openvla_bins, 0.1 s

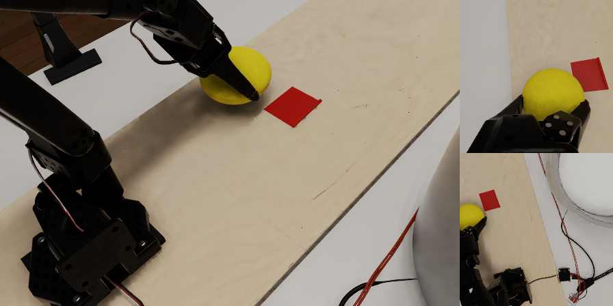R -8 -97 445, 40 16 90, 62 68 -39, 66. Camera 312, -11 -65 -76

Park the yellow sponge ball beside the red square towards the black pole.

128 126 140 127 124 123 113
